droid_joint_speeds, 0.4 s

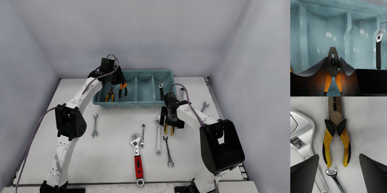R joints 16 101 65 -38 10 28, 334 -224 36, 32 -9 -94, -24 -97 1, 78. L joints -20 147 143 -36 2 -29, 609 61 128, 72 -30 -63, -3 -91 41, 24. Camera -52 -66 799, 62 -2 -79, -2 -100 0

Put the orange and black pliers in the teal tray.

[-0.01, 0.07, -0.02, 0.09, 0.00, 0.00, 0.17, 0.00, -0.01, -0.02, 0.02, 0.00, 0.00, 1.00]
